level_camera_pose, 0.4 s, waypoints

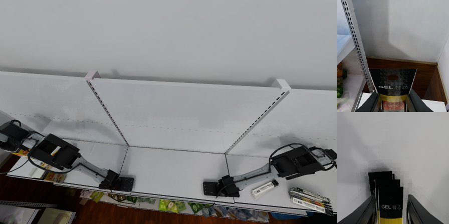R 793 847 217, 28 96 1, 3 0 -100, 32. L -883 628 294, -96 28 -1, -1 0 100, 24. Camera 882, 0 78 62, 100 0 0
R698712304528596501503500400032 L279657323404528499499500600024

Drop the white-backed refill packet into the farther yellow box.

R698712304527596501503500400031 L280660324404529500500500600014
